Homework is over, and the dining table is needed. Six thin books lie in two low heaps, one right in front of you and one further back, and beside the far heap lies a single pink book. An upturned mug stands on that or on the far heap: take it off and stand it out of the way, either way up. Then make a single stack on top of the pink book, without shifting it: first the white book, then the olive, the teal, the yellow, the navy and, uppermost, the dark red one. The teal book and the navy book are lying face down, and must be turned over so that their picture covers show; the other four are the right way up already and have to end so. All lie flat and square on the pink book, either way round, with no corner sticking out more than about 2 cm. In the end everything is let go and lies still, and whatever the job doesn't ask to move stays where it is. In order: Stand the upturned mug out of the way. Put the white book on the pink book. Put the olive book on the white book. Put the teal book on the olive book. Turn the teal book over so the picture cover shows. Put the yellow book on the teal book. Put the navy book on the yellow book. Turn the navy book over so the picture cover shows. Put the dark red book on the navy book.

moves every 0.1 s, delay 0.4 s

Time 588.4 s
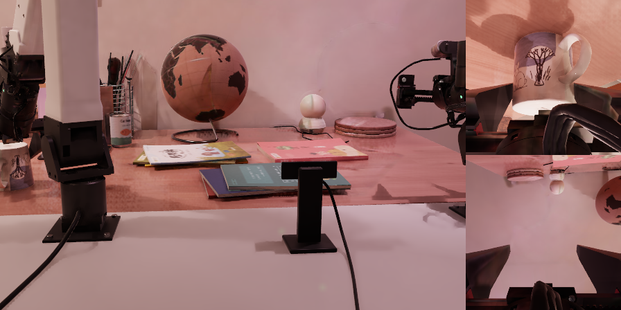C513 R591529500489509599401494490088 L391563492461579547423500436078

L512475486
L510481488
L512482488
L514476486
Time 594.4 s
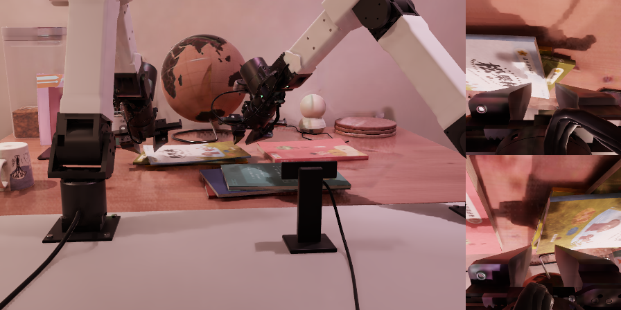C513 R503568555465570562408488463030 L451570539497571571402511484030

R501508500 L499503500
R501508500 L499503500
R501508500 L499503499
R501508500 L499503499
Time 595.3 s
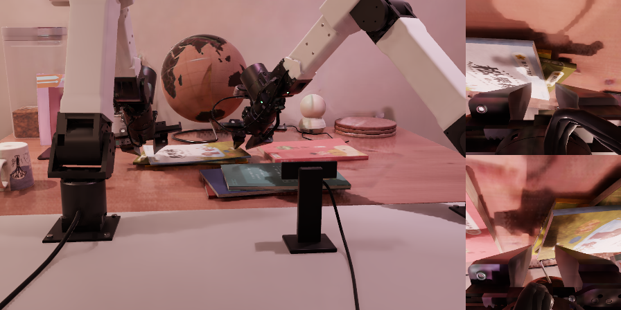C513 R503571555465570562408487462030 L451570539497569572402512484030

R502504498 L500502498
R502504498 L500502498
R499503498 L503502499
R495501497 L506501501
R488499494499498500500 L511499503499501499500
R483496492499497501500 L517498503500503497500
R476494487498493505500 L525496503501508494500
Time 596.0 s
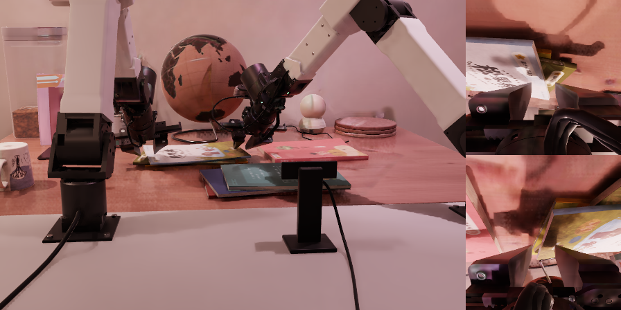C513 R503571555465570562408487462030 L451571540497569572402512484030

R469491482498489509500 L531493504503511491500
R470490483498488510500 L530492504503512490500
R466489481497486511500 L534491504504514489500
R466480481497485512500 L533483504504515488500
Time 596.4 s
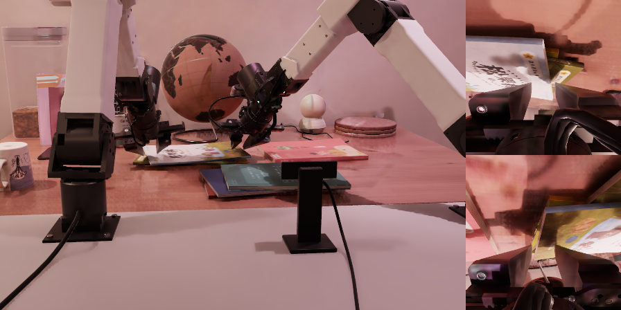C513 R501571554464570561409487461030 L454571540498570572402512486030

R466471482498484513500 L533474504505515487500
R467459482499483515500 L533464505506516487500
R466447485501483517500 L531453508509517487500
R465445487502484517500 L531453510510517487500
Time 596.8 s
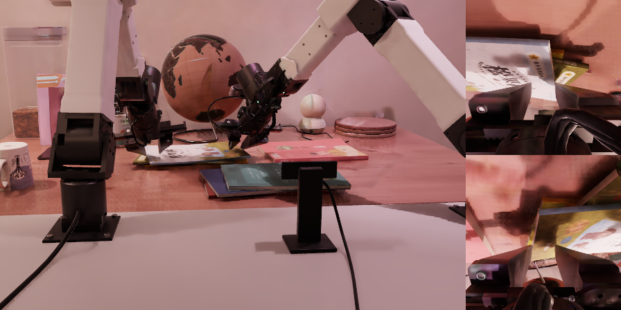C513 R501571554462570560409486460030 L454570540500570571402514487030

R465450487502484516500 L531457510510516487500
R466462486501486514500 L532468508508515489500
R466469485501487513500 L532475507508514490500
R466472484502487512500 L532478507507513491500
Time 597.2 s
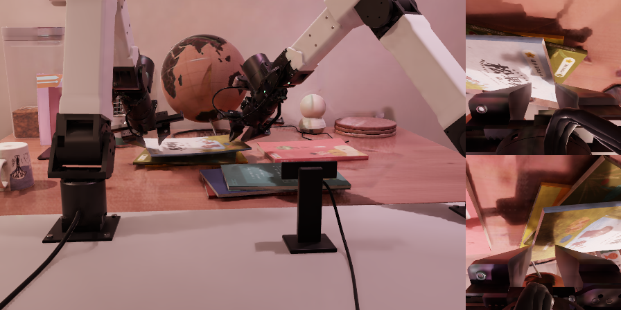C513 R501563554455569557413480456030 L454562539508569572402519492030

R466473484502487512500 L532478508508512491500
R466472485502488512500 L532479508508512491500
R466472485502488512500 L532478508508512491500
R466473484502488512500 L532478508508512491500
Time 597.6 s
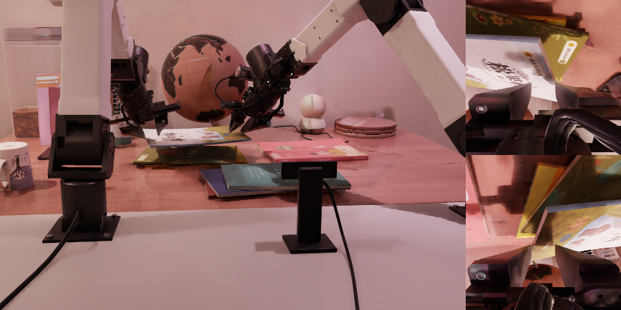C513 R501560554453569556414478454030 L454560540510569572402521494030

R466473485502488512500 L532478508508512491500
R473473487501488511500 L539478509508513490500
R481474489501489511500 L546477510508513490500
R492473491501489512500 L557479512508512491500
R498472492502488513500 L563481514507511492500
R500470494504487514500 L565481515507510492500
R499468495505487514500 L565479514507510491500
R495468494505487514500 L562480512507509491500
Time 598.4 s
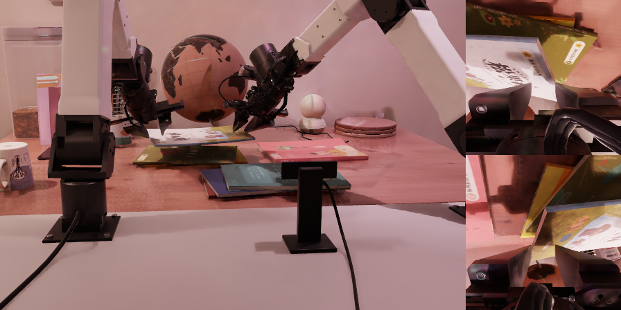C513 R506560555454570555413478456030 L459560540513568572403522496030

R496469494505487513500 L563480511507509491500
R499471494504487512500 L566481511506510491500
R498472494504487512500 L565480510506510490500
R498473494504487512500 L565479509506510490500
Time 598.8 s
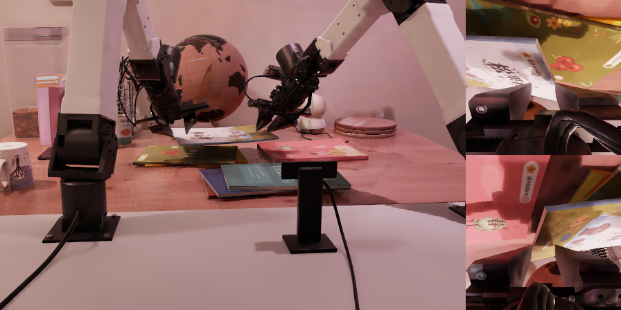C513 R520560557454569556413477457030 L473560543514568572402522498030

R499474495504487512500 L566479510506510490500
R498474495504487511500 L566479509506510490500
R499475495504487511500 L566479508506509490500
R500476495504487511500 L567479508506509490500
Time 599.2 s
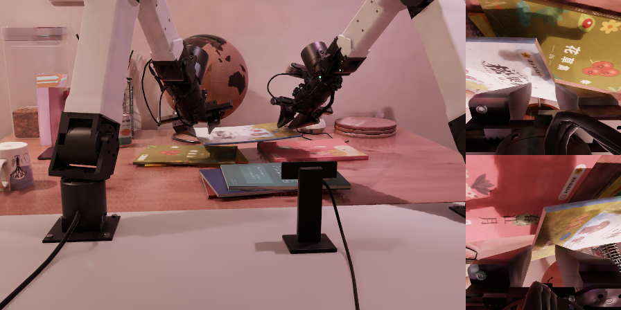C513 R533559559454568557413476458030 L486560546514568572402522499030

R499477495503487511500 L566478507506509489500
R499477495503487511500 L566478507506509489500
R501478494503487510500 L568478507506509489500
R500480493502487510500 L566479506505510489500
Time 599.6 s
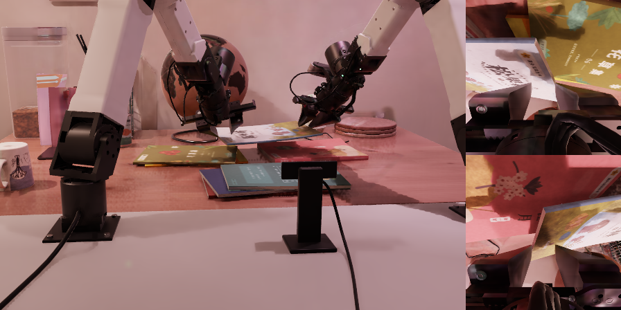C513 R546558562455568558412476459030 L499561548515568572402521500030

R496483493502487510500 L563480504505509489500
R492485493502487510500 L559481504505509489500
R489486493502487511500 L555481503505508489500
R483486493502487511500 L550480502505508489500
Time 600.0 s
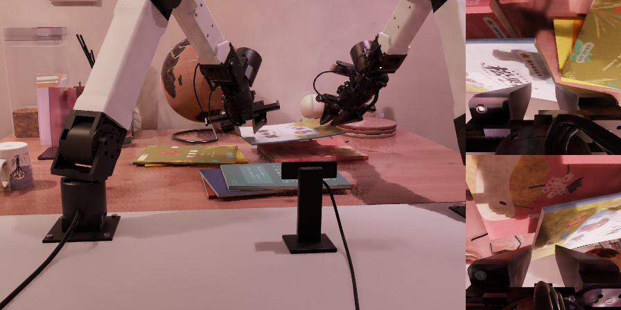C513 R560558564456568559411476460030 L513561551517568572402522502030

R479488493502487511500 L546482502505508490500
R476489493502487510500 L543483502506508489500
R474489493503487510500 L541482501506508489500
R473488494503488510500 L540480502506508489500
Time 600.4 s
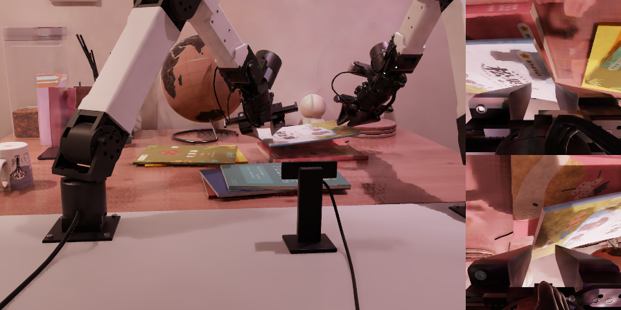C513 R569559565456568559411476461030 L521563552517568571403522502030

R473487495503488511500 L540478503507508488500
R471486494503488511500 L538477501506508488500
R470487493503488510500 L537478502507508488500
R469488494504488510500 L536479502507508488500
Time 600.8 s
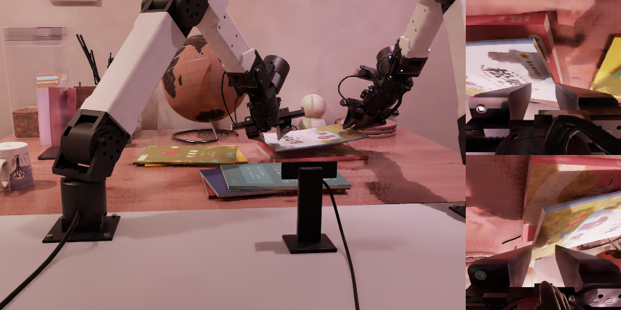C513 R571561565456568558411476461030 L524565552517569571402521503030

R469488494503488510500 L536479502507508488500
R469486493503488510500 L536476501507508488500
R468484493503488510500 L535474501507508488500
R468483493503488510500 L535474501507508488500
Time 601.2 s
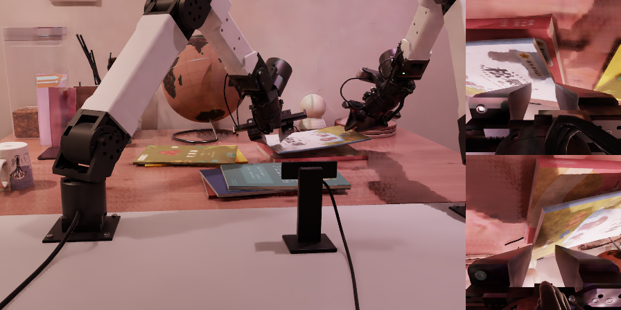C513 R572562565455568559411476461030 L525567552517568571402521503030

R468484492503488510500 L535474501506508488500
R468484492502488510500 L535475501506508488500
R468483493502488510500 L535475501506508488500
R468483493502488510500 L535475501506508488500
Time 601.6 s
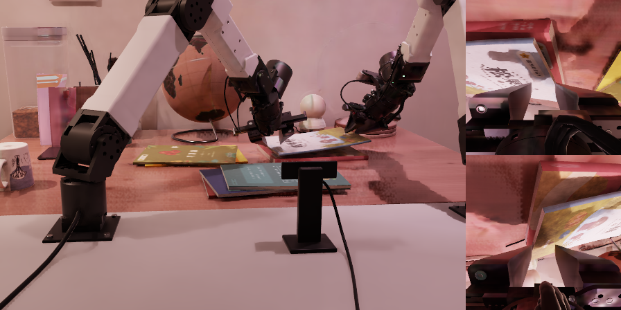C513 R572563566455568559411476461030 L525568552517568571402522503030

R468483492502488510500 L535475501506508488500
R468486492502488510500 L535476501506508488500
R468489491502488510500 L534478502506508488500
R467495490502488509500 L533481503506508489500
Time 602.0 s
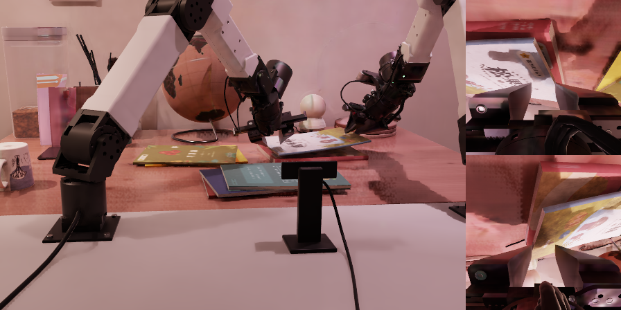C513 R572563566455568559411476461030 L525568552517568571402522502030

R467500489502488509500 L532482504506508489500
R467500489502488509500 L532481505506507488500
R466498490502489508500 L532480506506507488500
R473492494503491507500 L526483505505506490500
R479489498503493506500 L519487504504505492500
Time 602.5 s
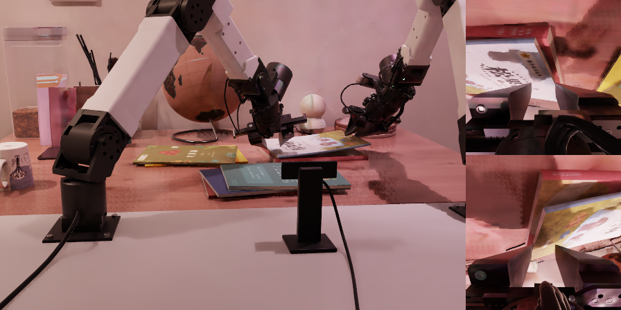C513 R572567565455568558411476461030 L525570552516569571402521502030

R492490502503496503500 L506492503502502495500
R504492505503499501500 L492497503501499498500
R506492506503500500500 L491498502501499499500
R510486506502501499500 L487489501501499501500
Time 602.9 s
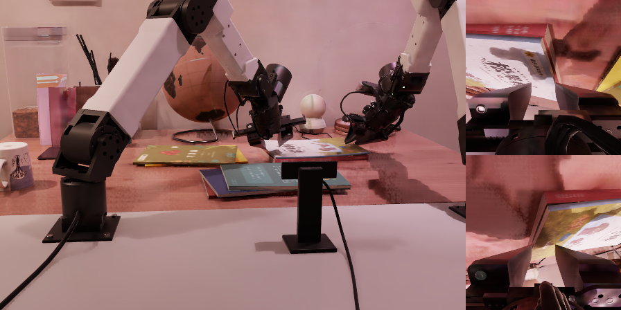C513 R572570564456568558411476461031 L524570554516568572402521501030

R515479507502501498500 L484481499501499502500
R505469505503502497500 L481471499
R492461502503503497500 L481462501502499501500
R475468499504504498500 L476469502502501500500
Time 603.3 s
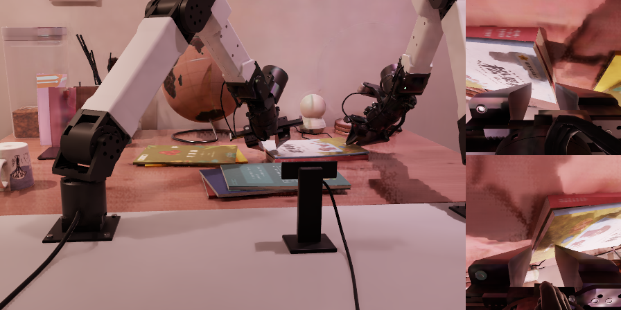C513 R574570563456569557411475461030 L522570553516569571402521501030

R465480497503504499500 L471482501
R464488496503505500500 L469490501502503499500
R465487497504505500500 L470488503504503499500
R464485499505506500500 L471484505505504498500
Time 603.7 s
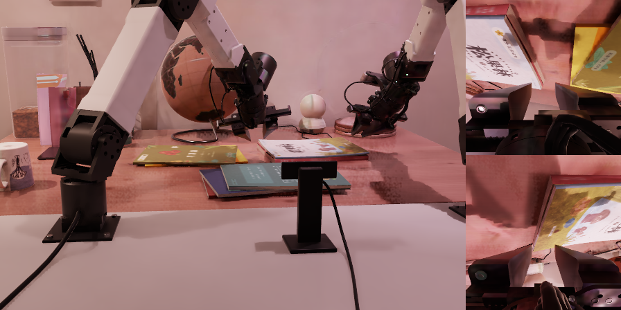C513 R573562563460571559409479464030 L513562551513570570402518500030

R462485499505506500500 L471484505505504498500
R476486501504504501500 L484486505504503498500
R477486501504504501500 L483487505504503498500
R471486500504505501500 L478487503504504498500
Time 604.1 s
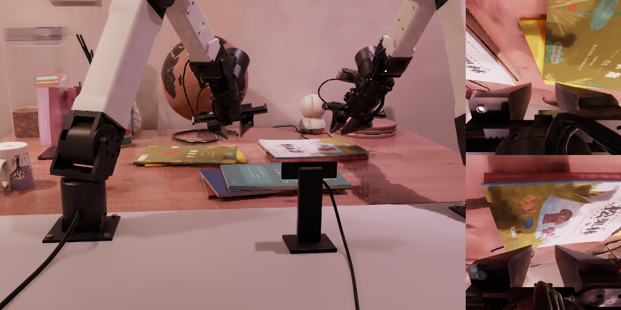C513 R559562559465572559407481468030 L498562550513572568401516502030

R460485497505505501500 L469486504505504498500
R473487500504504502500 L480486507505502499500
R476488501504505501500 L484486506505503499500
R471487501504506501500 L479487504505504499500
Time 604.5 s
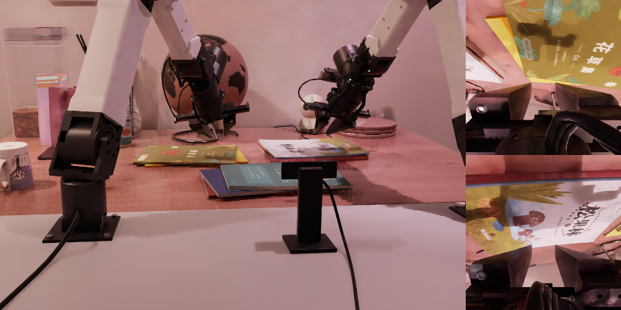C513 R549561557469573561405483473030 L489562549515573567401516505030

R460487497504505501500 L468486504505503499500
R473488498503503502500 L479486506505502499500
R477489500503504501500 L483486505505504499500
R471488500503506501500 L479487504505505499500
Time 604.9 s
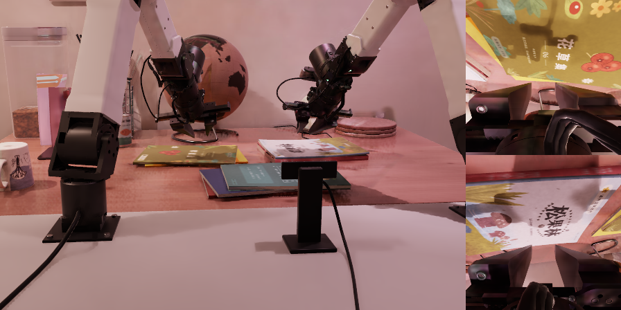C513 R538561555472572563404484477030 L478562548517573566402516508030

R460488496503505501500 L468487504505504499500
R473489497503504502500 L479487505505503499500
R477489498503505501500 L482488505504503499500
R472488499503506501500 L478488504504504499500
